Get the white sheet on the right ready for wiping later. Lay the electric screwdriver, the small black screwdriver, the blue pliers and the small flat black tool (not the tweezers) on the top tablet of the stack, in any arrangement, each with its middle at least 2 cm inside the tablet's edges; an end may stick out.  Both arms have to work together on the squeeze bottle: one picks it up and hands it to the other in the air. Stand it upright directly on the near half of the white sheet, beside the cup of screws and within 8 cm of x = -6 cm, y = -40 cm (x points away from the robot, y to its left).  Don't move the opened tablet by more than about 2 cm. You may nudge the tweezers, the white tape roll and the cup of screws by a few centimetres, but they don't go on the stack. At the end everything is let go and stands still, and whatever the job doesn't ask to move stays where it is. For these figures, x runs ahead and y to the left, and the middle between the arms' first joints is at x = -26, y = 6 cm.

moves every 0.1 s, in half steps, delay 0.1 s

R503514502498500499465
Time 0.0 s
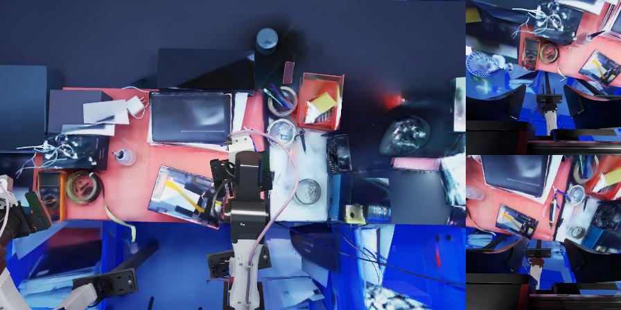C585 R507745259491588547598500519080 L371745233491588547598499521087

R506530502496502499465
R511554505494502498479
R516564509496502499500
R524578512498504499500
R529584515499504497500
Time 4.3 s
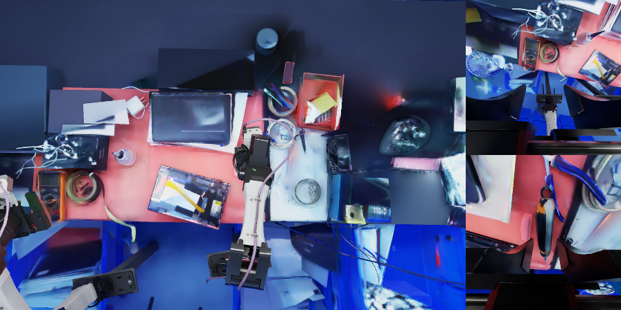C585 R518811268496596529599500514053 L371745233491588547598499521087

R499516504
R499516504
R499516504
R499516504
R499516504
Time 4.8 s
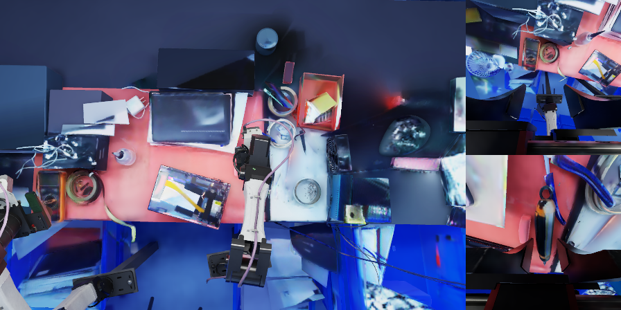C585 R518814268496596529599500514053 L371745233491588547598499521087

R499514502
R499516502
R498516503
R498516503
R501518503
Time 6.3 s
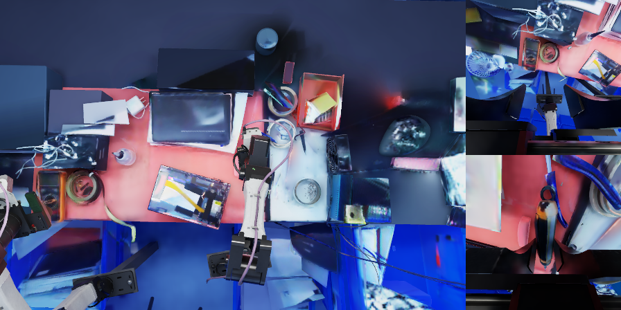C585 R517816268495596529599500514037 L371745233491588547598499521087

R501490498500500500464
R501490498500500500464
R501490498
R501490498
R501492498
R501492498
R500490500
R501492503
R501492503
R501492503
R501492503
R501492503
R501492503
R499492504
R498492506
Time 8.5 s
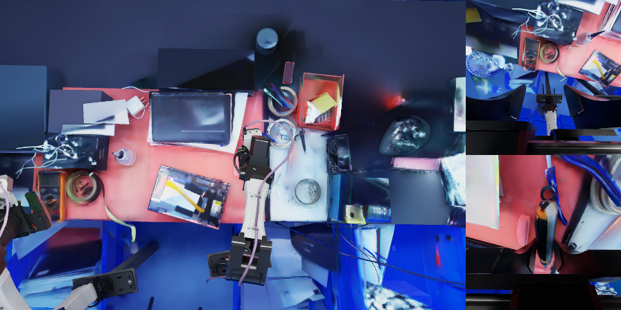C585 R518815267495596528599501514037 L371745233491588547598499521087

R499498504
R499500504
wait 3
R497484505
R493468507
R484440509
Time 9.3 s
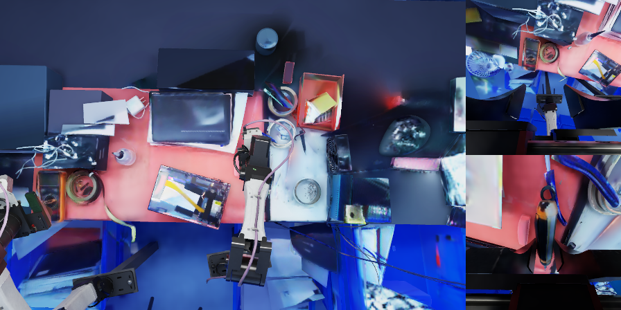C585 R518812269496595530599500514037 L371745233491588547598499521087

R478422504
R462402503
R453392501494502501490
R423400510494506501490
R399412515496510502490
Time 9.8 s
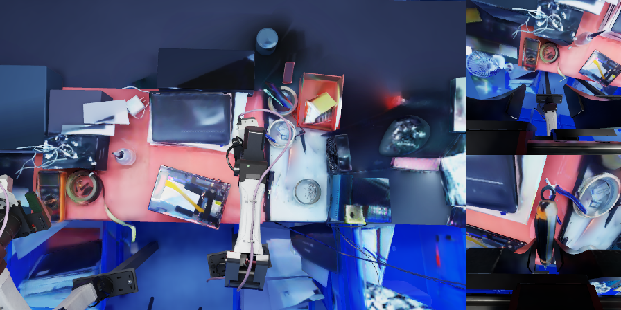C585 R511792276496594535599498515037 L371745233491588547598499521087

R374448524496514502490
R362480534495518504490
R362512545493522500490
R365530555493524500490
R367528561497526498490
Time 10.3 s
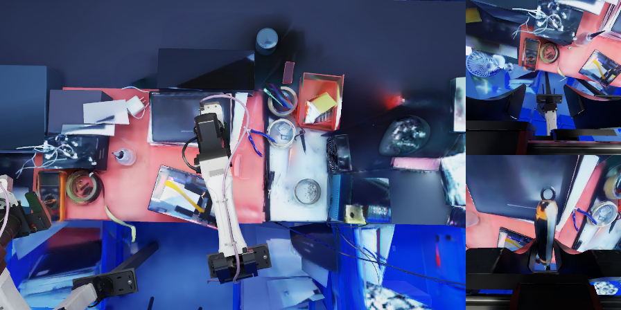C585 R481780285494591541599500514037 L371745233491588547598499521087

R368518567501526498490
R374514566505526496490
R379518562503524495490
R403544549497522493490
R424568542493520493490
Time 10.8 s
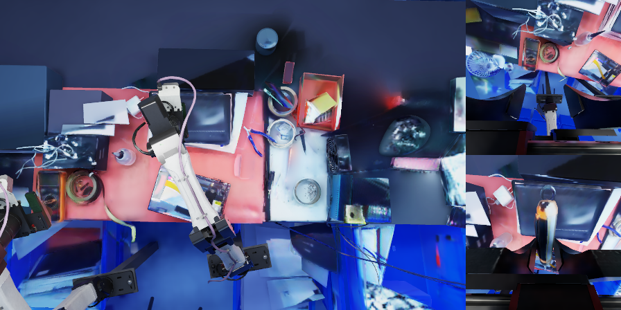C585 R452776300495587549600503506037 L371745233491588547598499521087

R466594525484516489490
R493606514479514488490
R508598506479510488490
R508586503482508490490
R507566507487506494490
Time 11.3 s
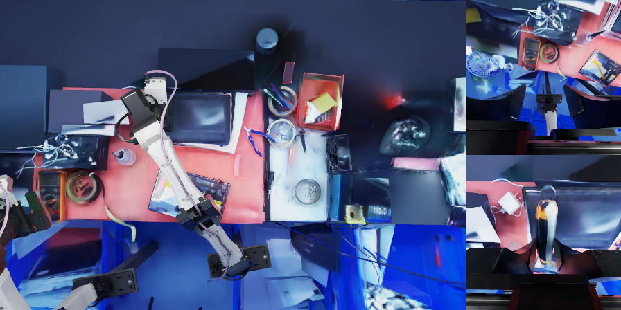C585 R446789303499591541600500501037 L371745233491588547598499521087

R506554509491504496490
R507548507493504495490
R508544506493504495490
R505546506493504495490
R507546505493504495490
R505544506493504495490
R505544506493504495490
R507544505493504495490
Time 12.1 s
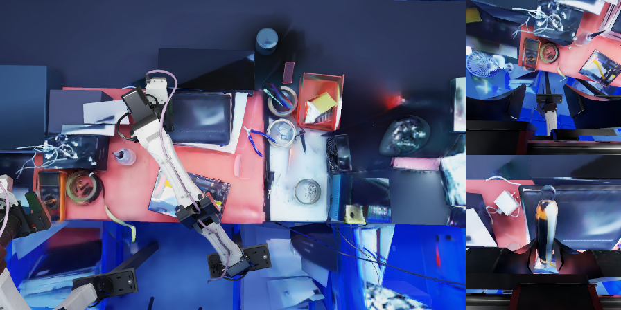C585 R446791303501592540600499500037 L371745233491588547598499521087

R507536505495502497490
R504520505
R501506506
R497498505
R498498503
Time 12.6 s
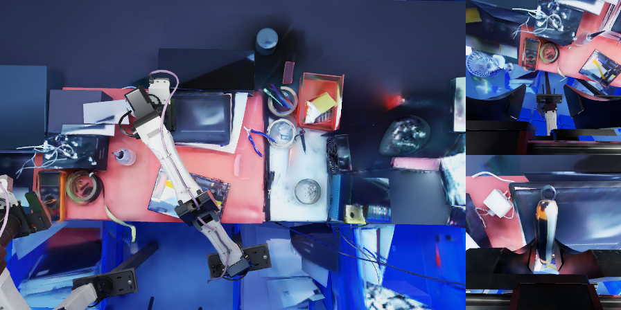C585 R447795304502593538600498499037 L371745233491588547598499521087

hold
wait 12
R498502499
R498504499
R498506499
R499502502
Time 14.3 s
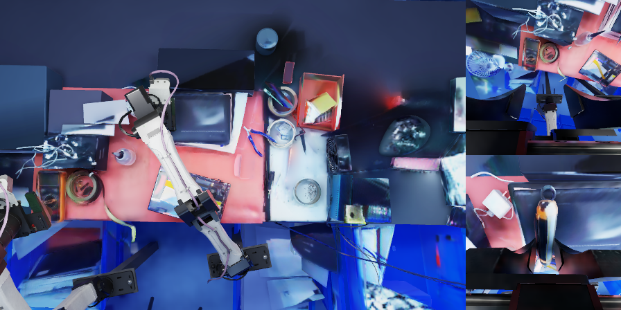C585 R447797303502593537600498499037 L371745233491588547598499521087

R499500502502500501514
R499500502502500501512
R497500501502500501511
R498500496
R498500496
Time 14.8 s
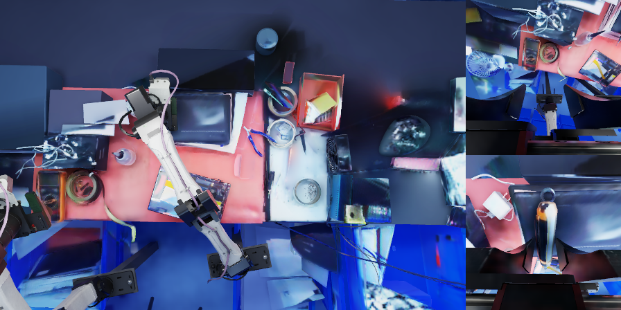C585 R447797304502592539600498499048 L371745233491588547598499521087

R498502496
R499486494
R500470490502500501500
R500442486506500502500
R501414481510500500500
R526392469512496501500
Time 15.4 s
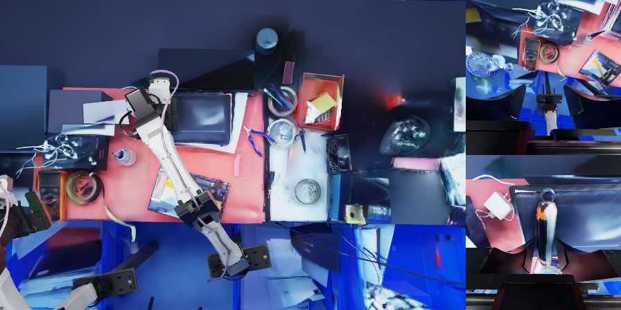C585 R447792304502591542600499499048 L371745233491588547598499521087

R548382458510492500500
R596416445501482498500
R629454451495474497500
R655496459488470496500
R650510473488464499500
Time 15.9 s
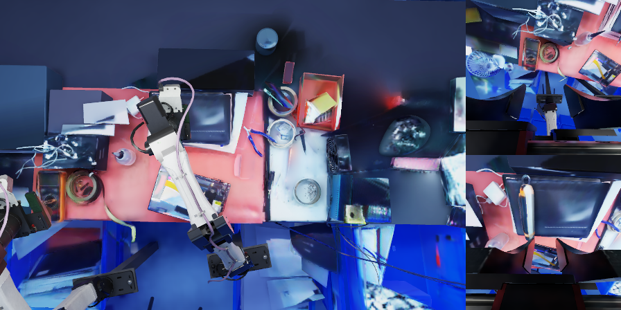C585 R467780294502591542600496504048 L371745233491588547598499521087

R635516474489458502500
R623514473492452504500
R622518475493452507484
R624522476493450507484
R617528479493452507490
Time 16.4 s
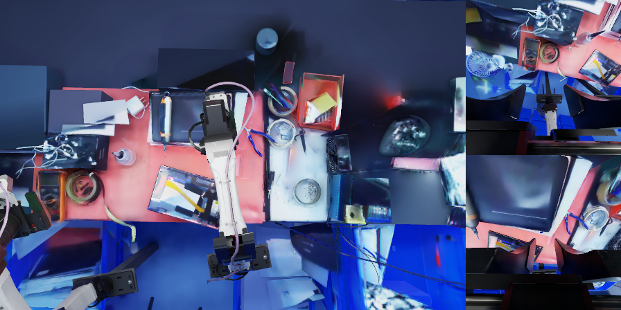C585 R500785289497594533598495521033 L371745233491588547598499521087

R607534479493452507500
R573546490495456507500
R546558500497462508500
R515564510499472509500
R497570518499480509500
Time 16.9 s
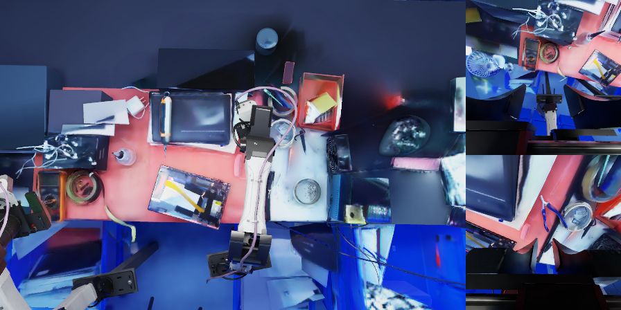C585 R519794286493595529592495538032 L371745233491588547598499521087

R489568519496486509500
R489568516496490509500
R486556513495492511500
R487544508493494510500
R487534505493494510500
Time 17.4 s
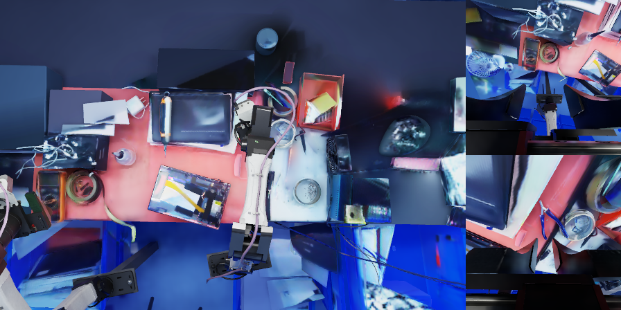C585 R519800288492595530591495541032 L371745233491588547598499521087

R487530501493494510500
R487528498493494510500
R487528498493494510500
R486528495490494510500
R486526495490494510500
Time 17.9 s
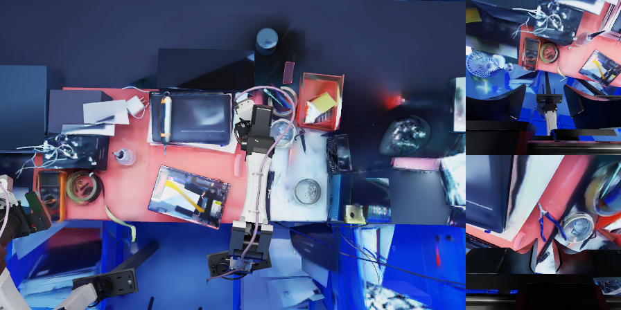C585 R518802289491595530591496542032 L371745233491588547598499521087

R489522495492496509500
R493512495494498505500
R498500496
R499496497
R499496497
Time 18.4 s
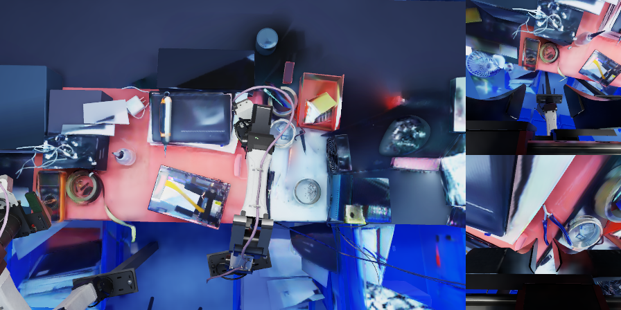C585 R517805289487595528590499543032 L371745233491588547598499521087

R501496498
hold
hold
hold
hold
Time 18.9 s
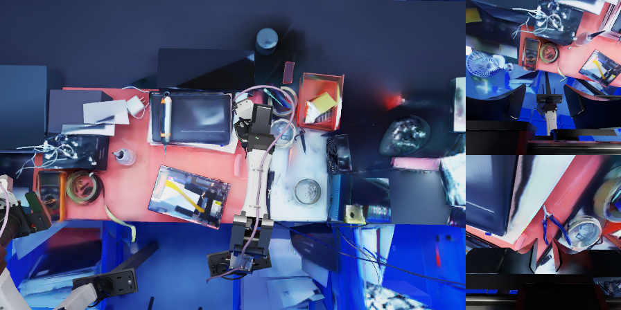C585 R517804289487595528590499543032 L371745233491588547598499521087

hold
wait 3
R502506501
R503512499
R503514499
R503518499
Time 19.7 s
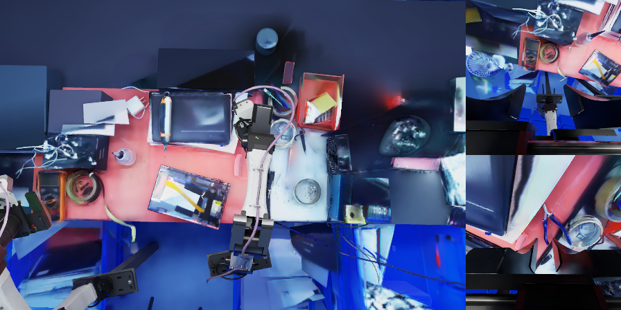C585 R517805289487595527590500543032 L371745233491588547598499521087

R504524498
R502526497
R502530497
R503532499
R503530502500498500500
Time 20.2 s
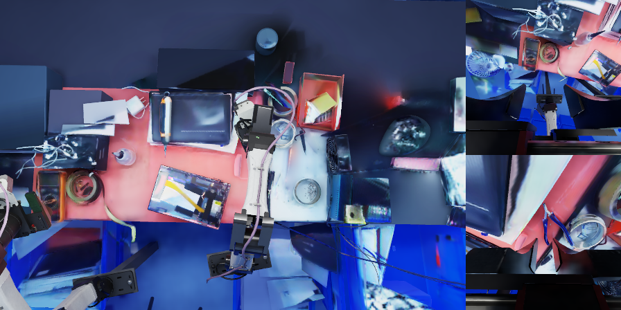C585 R518807288487596526590501543032 L371745233491588547598499521087

R502532504
R502532504
R501526506
R499528504
R499530504
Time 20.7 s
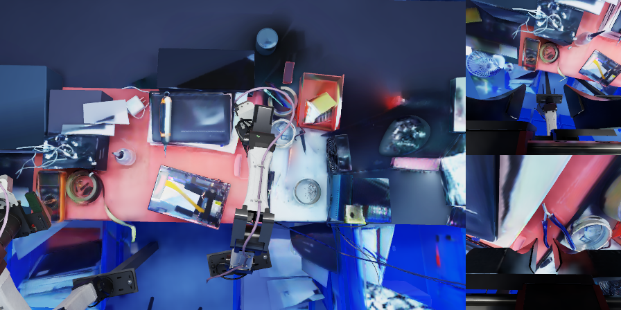C585 R518810288487596524590501543032 L371745233491588547598499521087

R499530502
R499530502
R501530503
R499530504
R499530504
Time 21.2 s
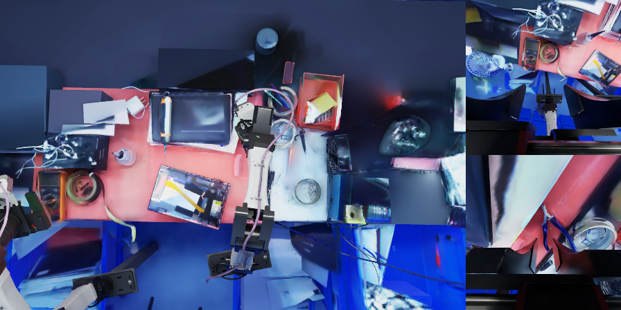C585 R518813288487596524590501543032 L371745233491588547598499521087

R501528503
R499528502
R499528502
R499528502
R499528502
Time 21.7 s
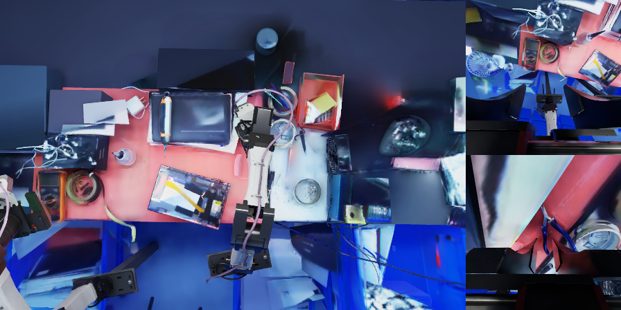C585 R518816288487596524590501543032 L371745233491588547598499521087

R499528502
R499534502
R500500500500500500500
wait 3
R501500503503500499468
R501500503503500499468
R501502503500500500485
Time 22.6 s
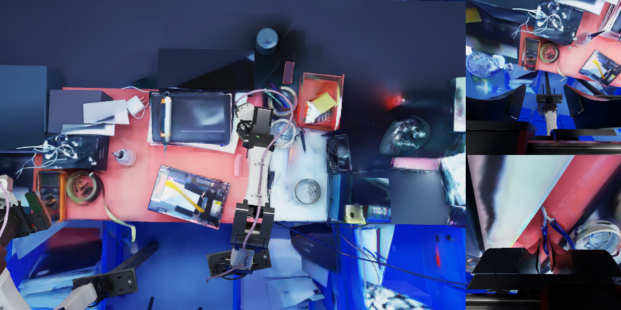C585 R518816288487596524590501543010 L371745233491588547598499521087

R499502502500500500491
R500502500500500500491
R499500502500500500491
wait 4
R499492502
R499482502
R504476498
R508472491502500501491
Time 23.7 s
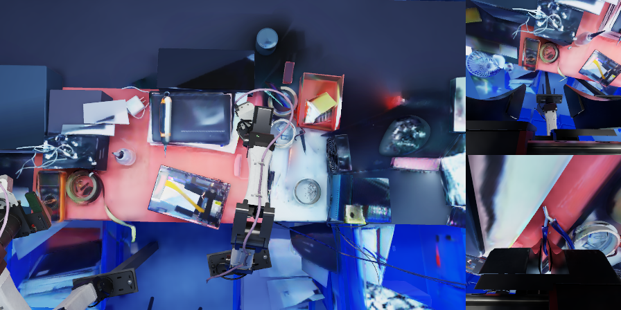C585 R519815289487596525590501543010 L371745233491588547598499521087

R513464482503498499491
R518450478506498502491
R503418485506498502491
R487388491507498500491
R459360503509498501491
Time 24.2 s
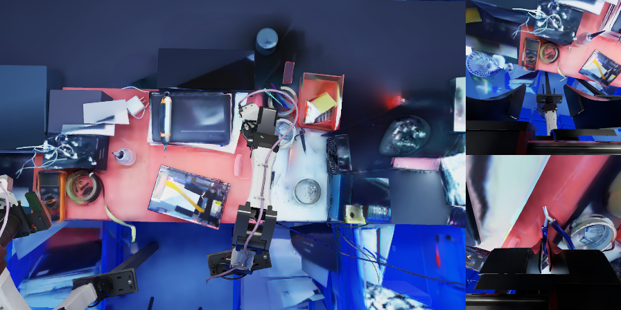C585 R521811287487596524591502542010 L371745233491588547598499521087

R439346507509502501491
R395366508509526501491
R368392504509550501491
R352426502508570498491
R354440511511582498491
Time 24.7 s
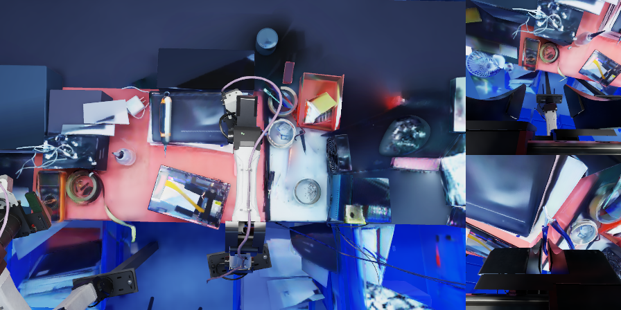C585 R496790294490594532596500529010 L371745233491588547598499521087

R363446522517590497491
R369458531517594497491
R381480532512594496491
R389494527509590497491
R418514516505580496491
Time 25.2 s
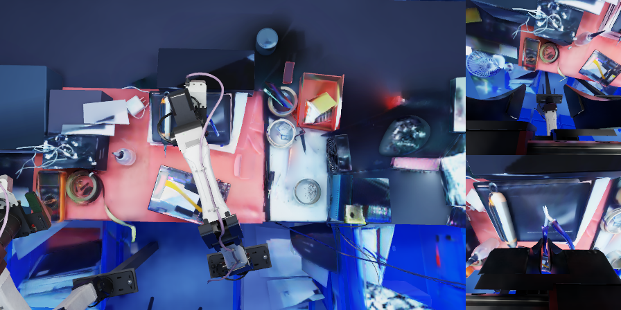C585 R465784302505591541599502485010 L371745233491588547598499521087

R444526510501570496491
R483542503495550494491
R507552500490534493491
R522548496490522493491
R523538499493514495491
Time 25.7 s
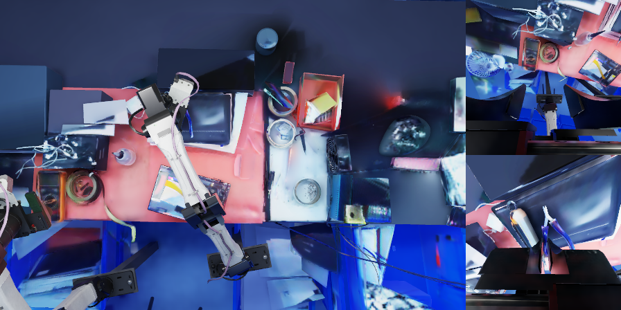C585 R457792303513592536593501464010 L371745233491588547598499521087

R522528500496510495491
R520526499496508495491
R512518501498506496491
R509516501
R509514501
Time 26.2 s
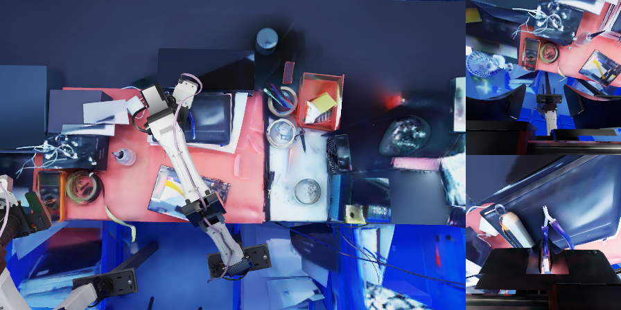C585 R459795303514593534592500462010 L371745233491588547598499521087

R509512501
R509508501
R509508501
R507506500
R506504502
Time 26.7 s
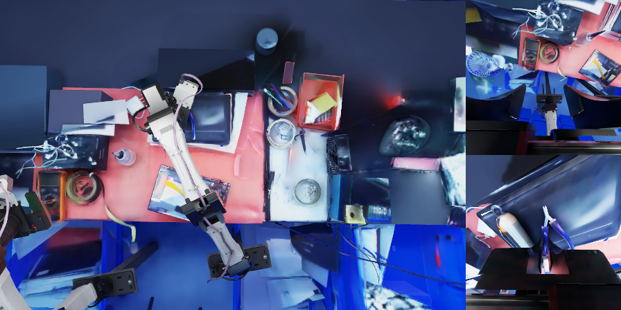C585 R460796302515594532592499460010 L371745233491588547598499521087

R505500503
R504498505
R502498504
R501498503
hold
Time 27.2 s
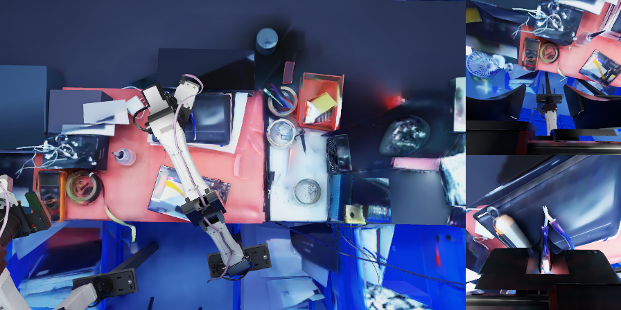C585 R460796303516593533592498460010 L371745233491588547598499521087

hold
hold
hold
R500496500502500501514
R500496500502500501512
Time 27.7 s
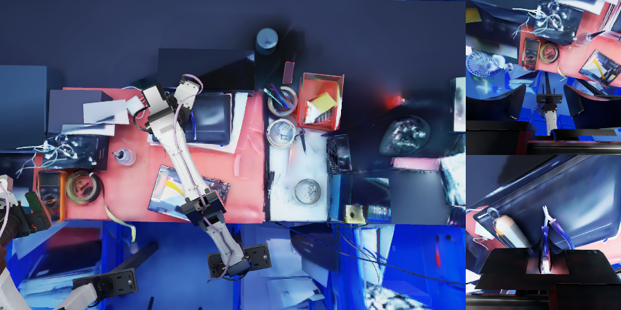C585 R460797303517593533592498460010 L371745233491588547598499521087

R500496500502500501510
R492496504
R492496504
R492496504
R490480500505498503500
R490464498506498502500
R488434492513498499500
R489404488517500497500
R520384478518494495500
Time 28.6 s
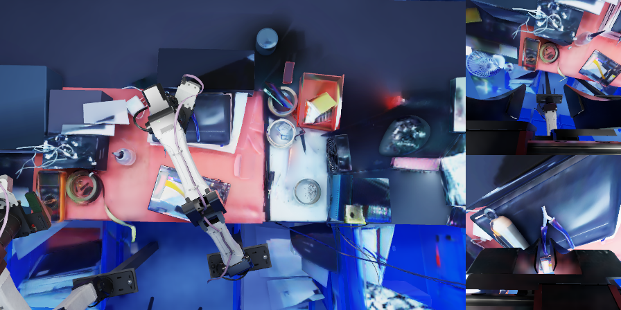C585 R461795303518592534591497459020 L371745233491588547598499521087

R554374464515488496500
R612404451505480493500
R648434454497472493500
R666464467495468497500
R658480476494462501500
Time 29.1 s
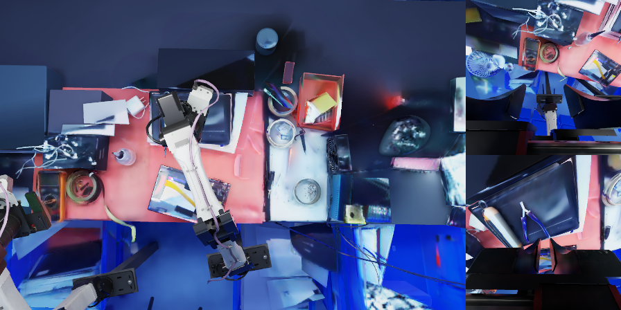C585 R482783295519591536593494464020 L371745233491588547598499521087

R642484477493454503500
R632480477495450504500
R631482479497448505500
R634486476497448505500
R635494477495448504512
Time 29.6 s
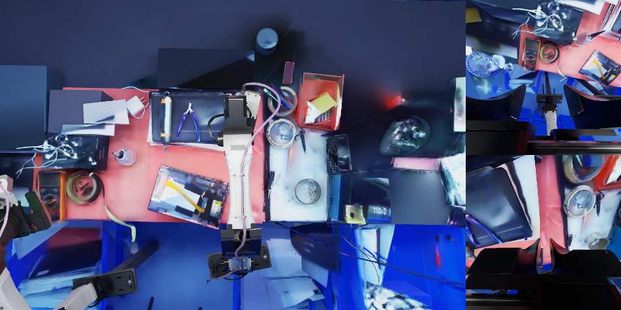C585 R516786290514595530598492480020 L371745233491588547598499521087

R634500479495448504512
R633506483495448504507
R632516485492446504500
R628528491489448505500
R620536495488448506500
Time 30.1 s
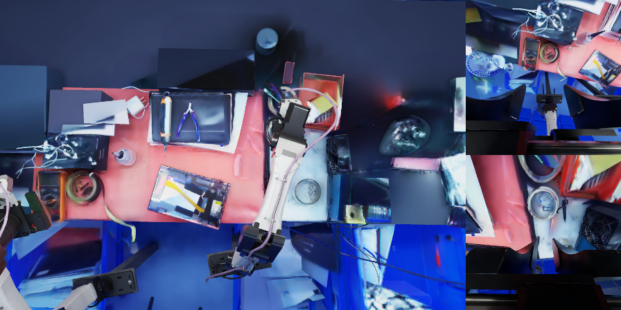C585 R548789286509596528600491500032 L371745233491588547598499521087

R587552502488456506500
R554564506492464509500
R520568514494472508500
R500564524499478509500
R497550529503484507500
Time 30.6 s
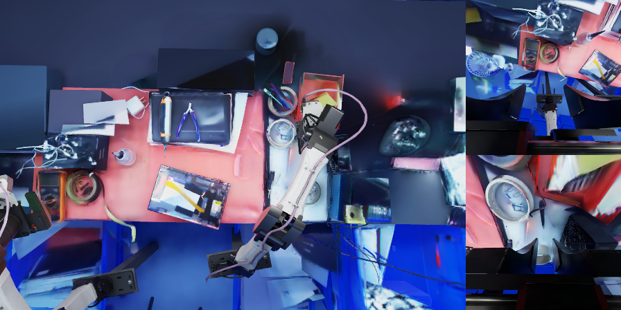C585 R564802286504597523599492515032 L371745233491588547598499521087

R495546525503488507500
R491538520500490507500
R488532514499490509500
R486524510499492509500
R485516507500492507500
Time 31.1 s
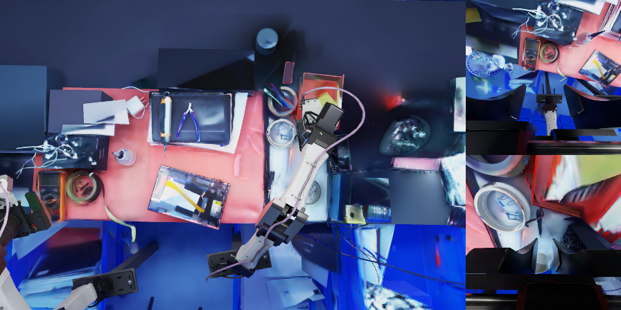C585 R565806288504597523598492516032 L371745233491588547598499521087

R484510509502492508500
R484512506499492509500
R483510503499492509500
R483510503499492509500
R484508501499494509500
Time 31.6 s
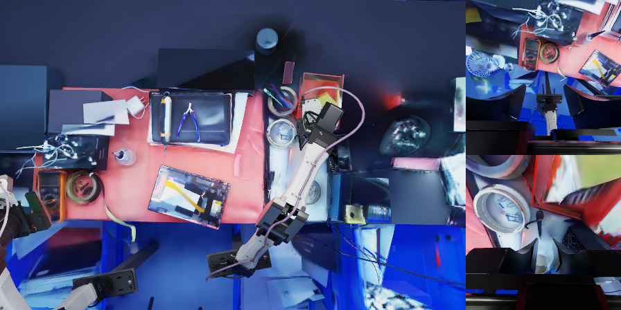C585 R565807289503597524598493517032 L371745233491588547598499521087

R487506501498496506500
R491502499
R496498499
R497496501
R497494501
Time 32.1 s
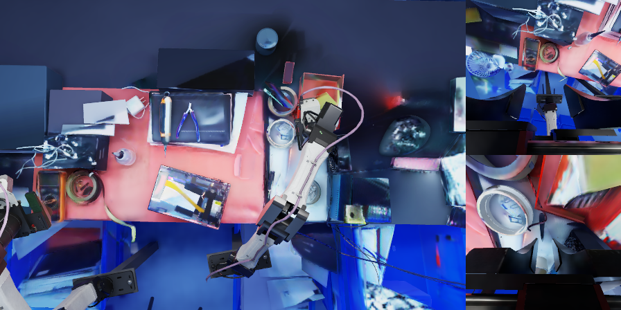C585 R563808290500597524598495519032 L371745233491588547598499521087

R500494500
R498496499
hold
hold
hold
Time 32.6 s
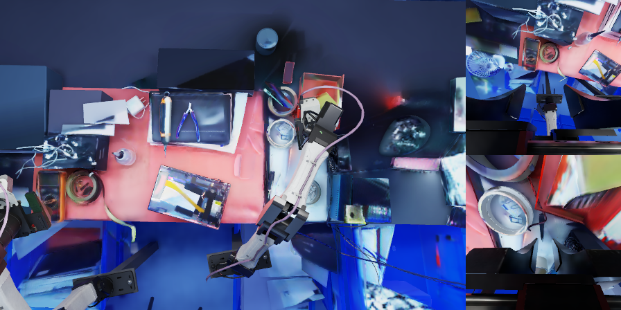C585 R563808290500597524598495519032 L371745233491588547598499521087

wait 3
R499504497497500501500
R499510494
R498514492493500503500
R497520491493500503500
R496524488491500503500
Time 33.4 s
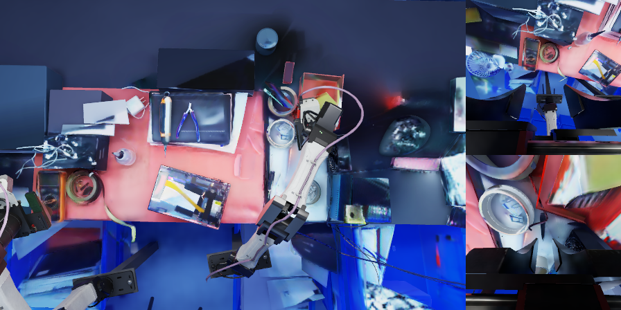C585 R563809289499597522598496519032 L371745233491588547598499521087

R498520489492500504500
R496520488492500504500
R497520491493500503500
R498518492493500503500
R498520492493500503500
